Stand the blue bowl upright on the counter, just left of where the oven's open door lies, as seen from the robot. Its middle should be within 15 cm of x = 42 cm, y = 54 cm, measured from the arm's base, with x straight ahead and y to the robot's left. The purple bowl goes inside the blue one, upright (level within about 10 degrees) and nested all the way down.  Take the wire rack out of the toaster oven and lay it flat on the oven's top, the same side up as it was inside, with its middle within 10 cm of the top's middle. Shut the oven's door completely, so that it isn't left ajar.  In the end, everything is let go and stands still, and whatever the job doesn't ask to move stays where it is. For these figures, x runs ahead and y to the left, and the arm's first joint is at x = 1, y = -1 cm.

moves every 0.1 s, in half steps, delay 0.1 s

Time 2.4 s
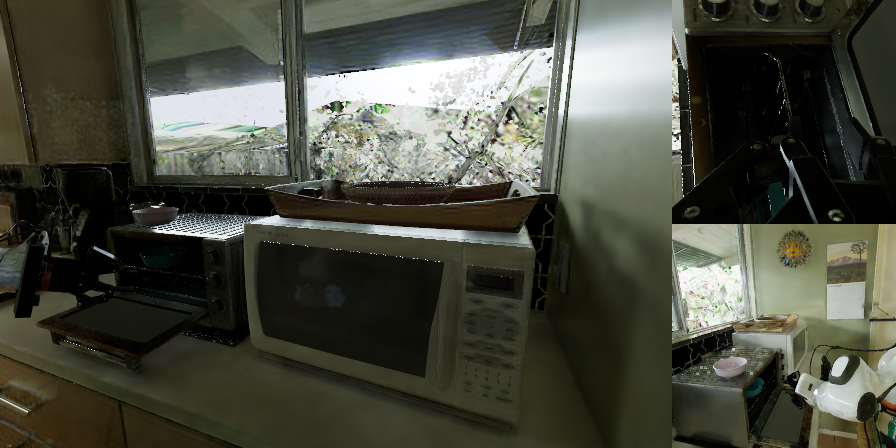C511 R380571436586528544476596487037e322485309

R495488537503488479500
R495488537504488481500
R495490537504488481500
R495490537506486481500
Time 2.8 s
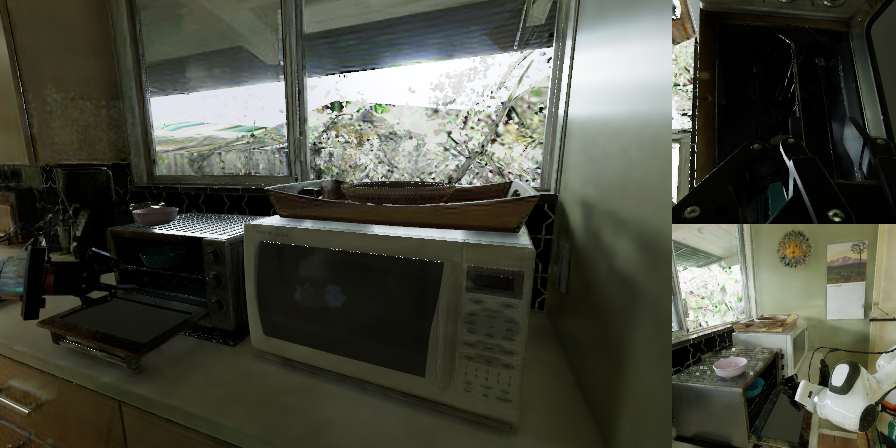C511 R379571439585520548486598485037e317489311

R495492535506488483500
R498492529504492487500
R497492525505494491500
R499492520505496495500
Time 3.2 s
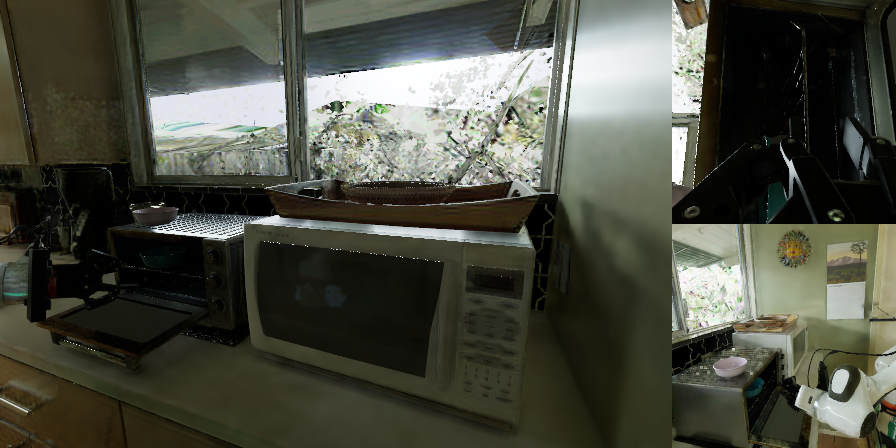C511 R379571441584514552493599485037e313492312

R498492518504496497500
R498494518504496497500
R498494518
R500496514
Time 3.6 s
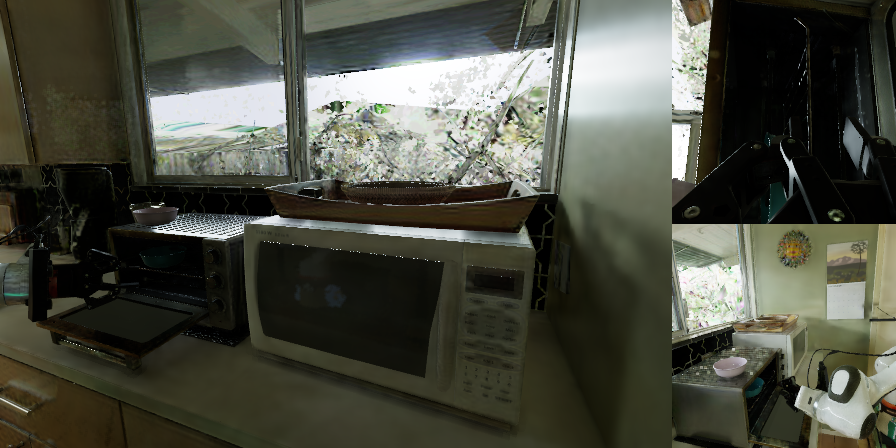C511 R378570442584513553494599485037e312493312

R499496510
R499498506
hold
hold
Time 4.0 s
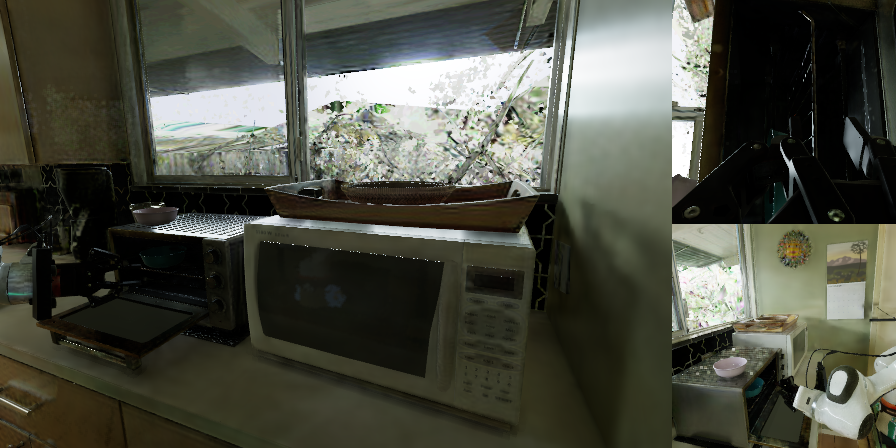C511 R378570444584512554495599486037e311494313

hold
hold
hold
R518508514506500499500
R537514531512500496500
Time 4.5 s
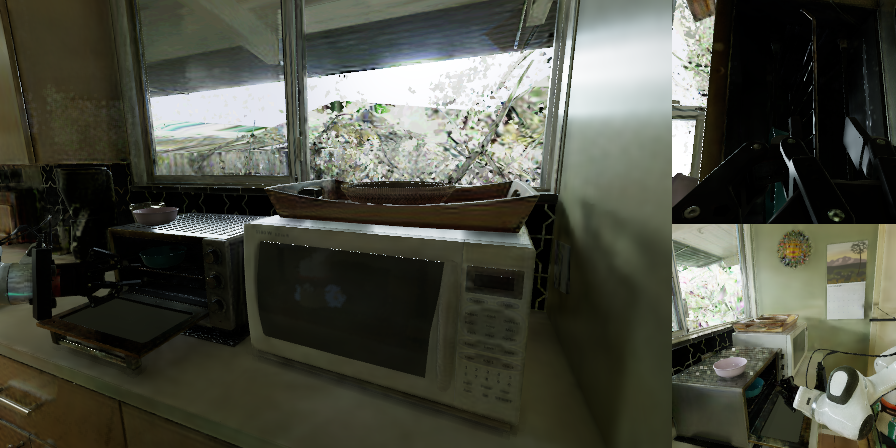C511 R378570444583511554495599487037e310495314

R555518545515500494500
R561516550517502492500
R546508542513500492500
R535502538511500492500
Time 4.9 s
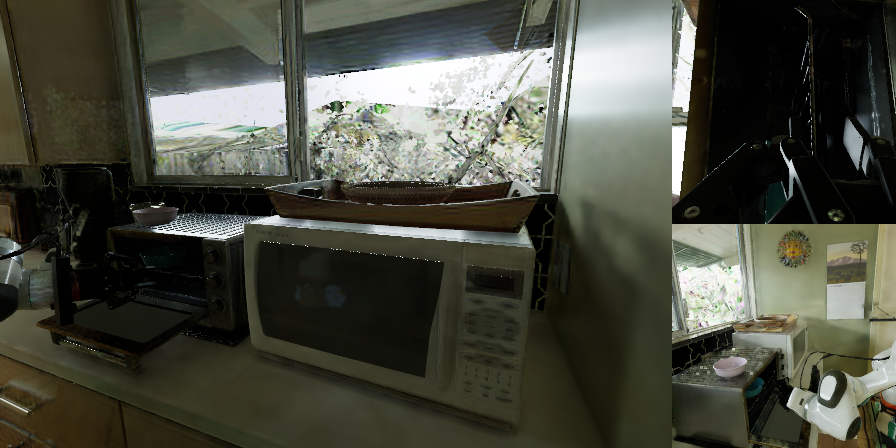C511 R386573449584507554496600493037e306500321

R525496533509498493500
R520496530509498495500
R515494522507498495500
R515494520508498497500
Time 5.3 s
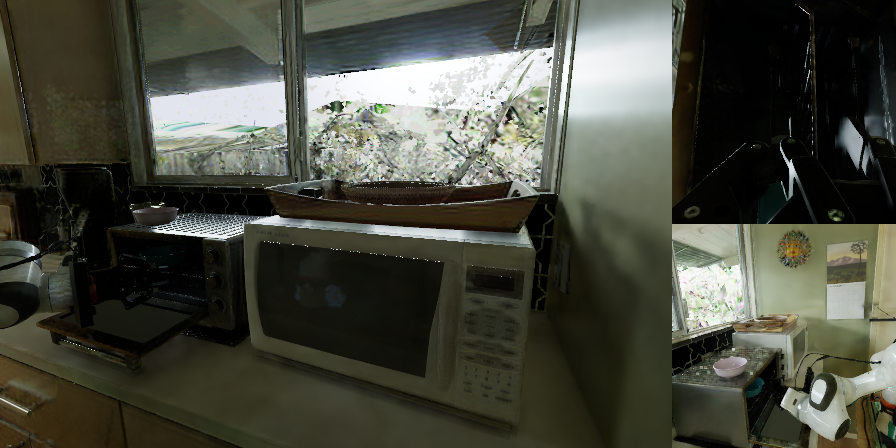C511 R391574453584503554499600496037e303506327

R513494518506498497500
R512494516506498497500
R512494516
R512494516
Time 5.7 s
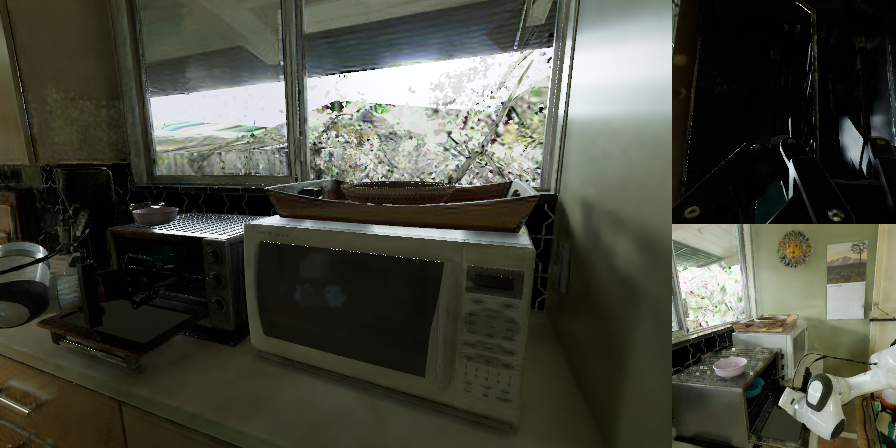C511 R394574455584501554500600498037e302509330

R511494519506500497500
R506494515
R502494512
R497492508
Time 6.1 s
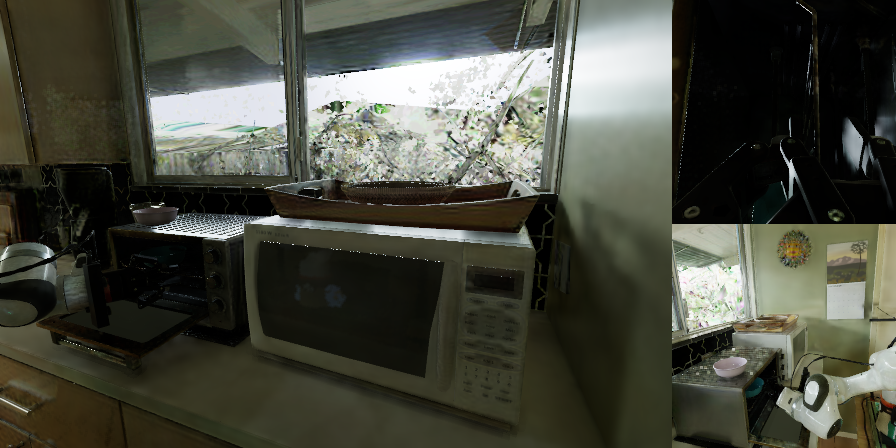C511 R396574456584500554501600499037e301511332

R495492507
R495492505
R495494505
R498494502
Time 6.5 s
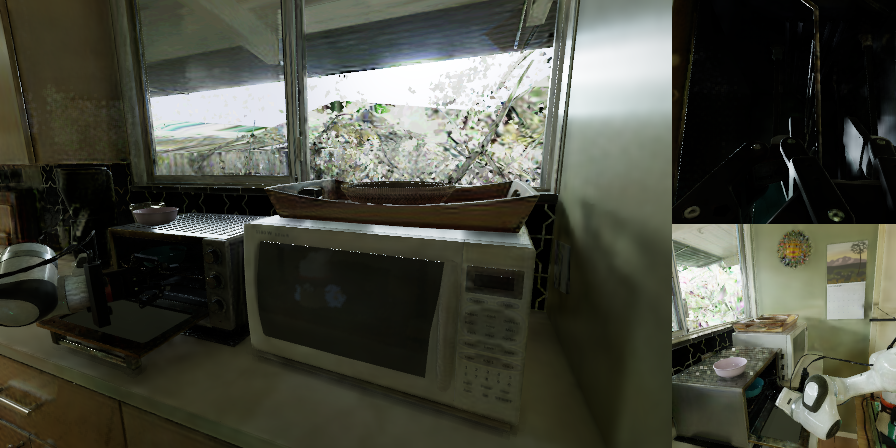C511 R396574457584499554501600500037e301512333

R500496500
hold
hold
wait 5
R500496498500500500463
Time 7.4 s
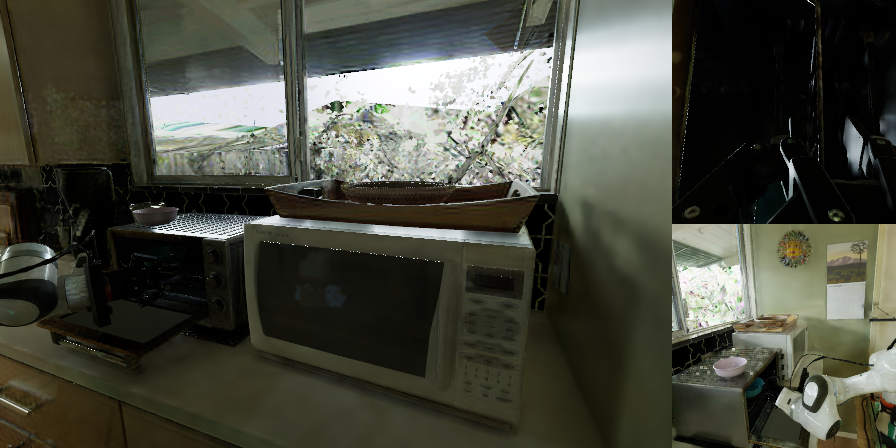C511 R395574458584499554501600501037e300512333

R500494498500500500463
R500496498500500500467
R498498498500500500477
R498500498498500500487
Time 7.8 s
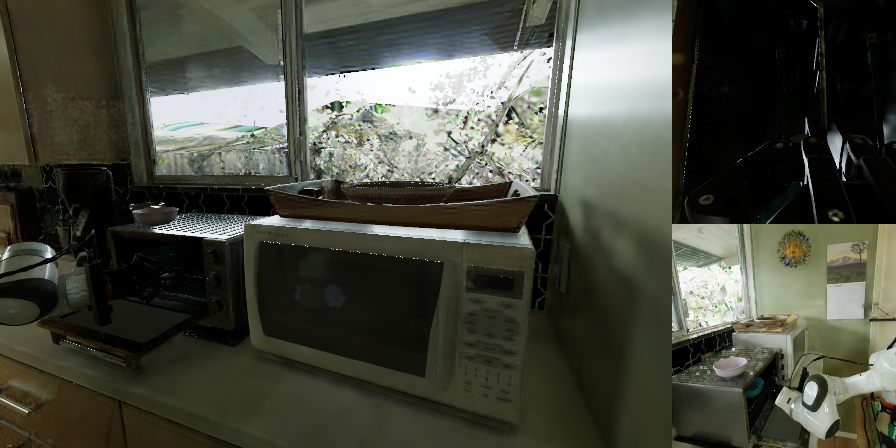C511 R396573458584498554501600501010e300512333

R498500498498500500494
R498500498498500500494
R498500498498500500494
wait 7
R494500485
R488500473
R485500464
R485500462
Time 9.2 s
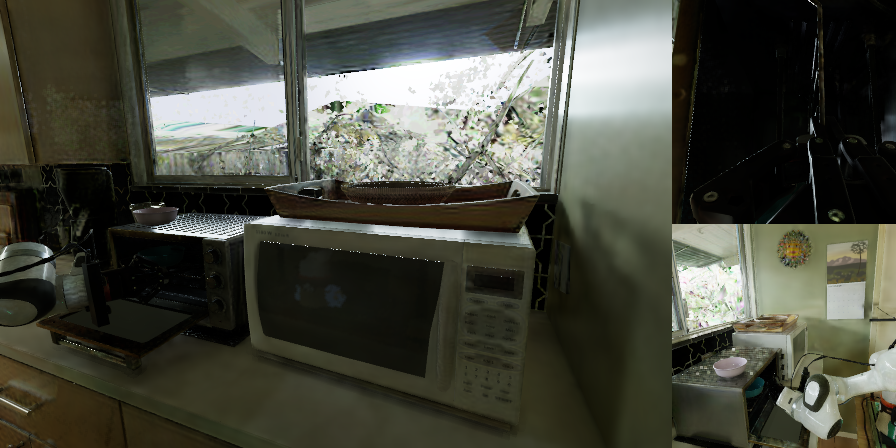C511 R395573456584499555501600500006e300512331

R485500464
R490500473
R493498477
R493498479
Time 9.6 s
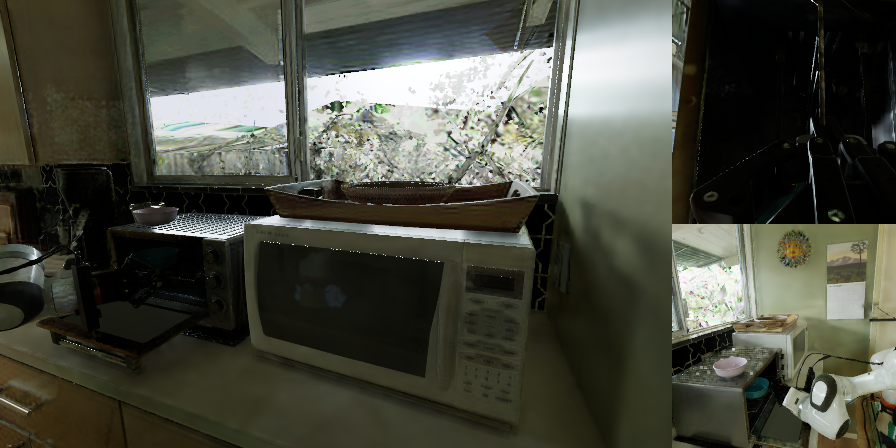C511 R393573452583499555501600500006e300511326

R493498479
R493498477
R493498477
R494498483
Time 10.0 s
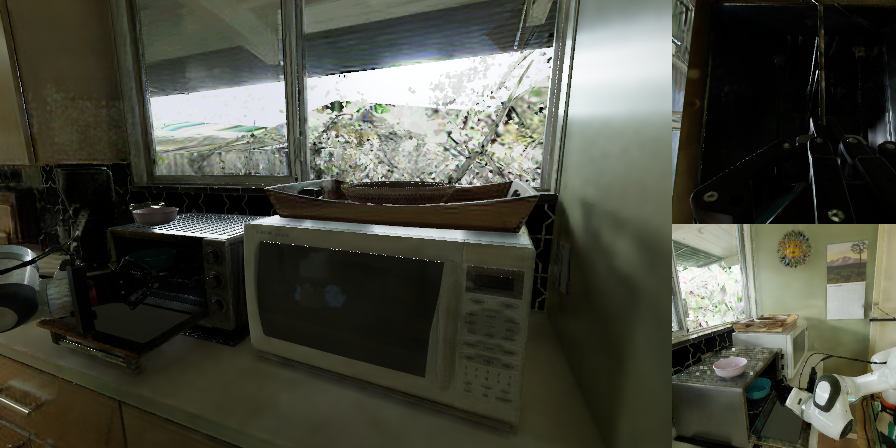C511 R392573450583500556501600499006e300510324

R496498486
R499498492
R499498494
R499498494504504499525
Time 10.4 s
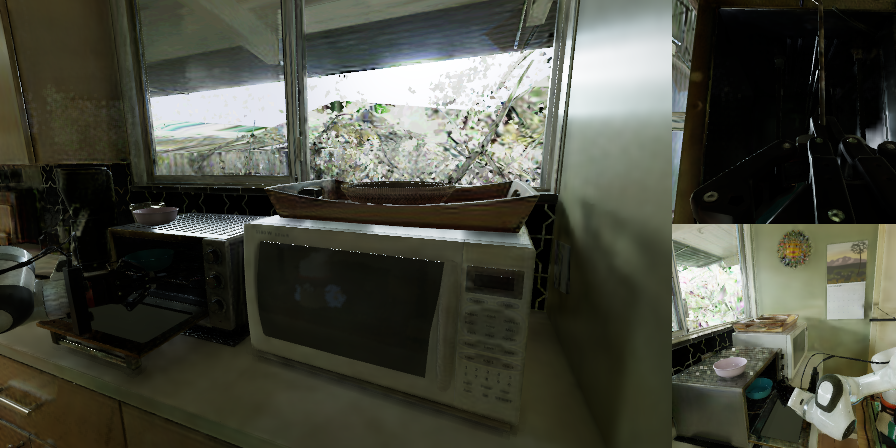C511 R392574449583500556501600499006e300510322

R499498494504504499525
R499498494504502499523
R501502496502502500514
R504504497
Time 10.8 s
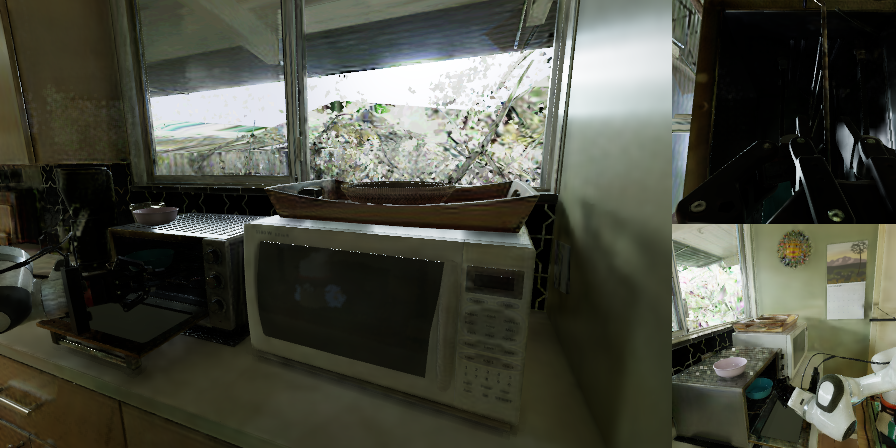C511 R391573448584499555501600501028e300509322

R504504497
R504504499
R504504499
R504502501
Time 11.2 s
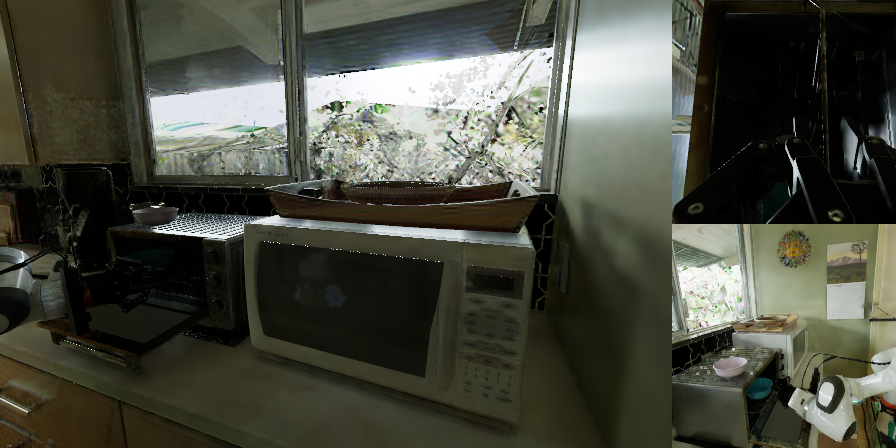C511 R391573448584498554501600501031e300509322

hold
hold
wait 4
R499502504
R497502505
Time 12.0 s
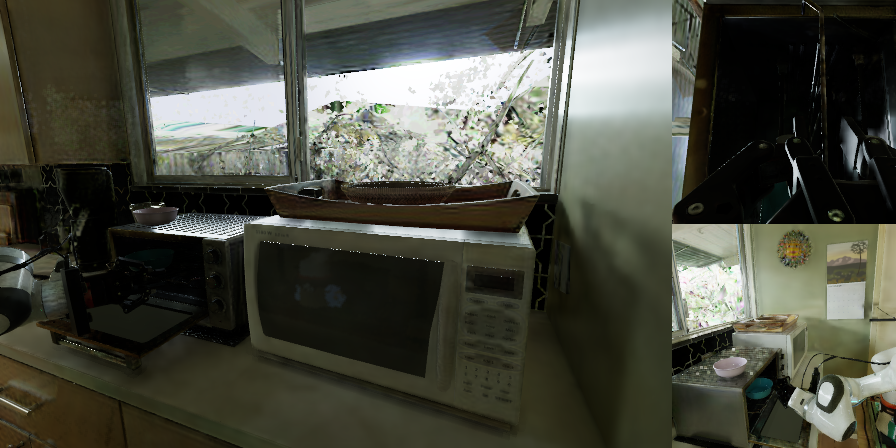C511 R392573447584498554501600501031e300509322

R497500505
R497500505
R499500504
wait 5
R476500485
R454498472
R429494455501498504500
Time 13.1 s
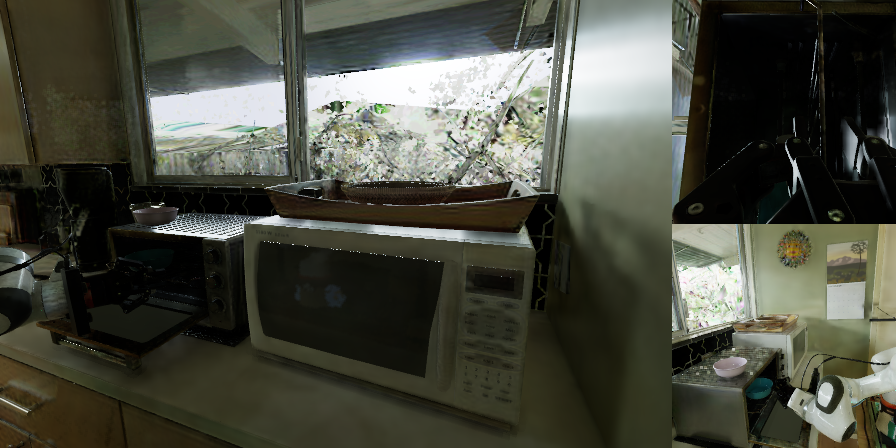C511 R391574448584499554501600501031e300509321

R413490441499500504500
R436490444
R451486454494500517500
R469480466492498529500
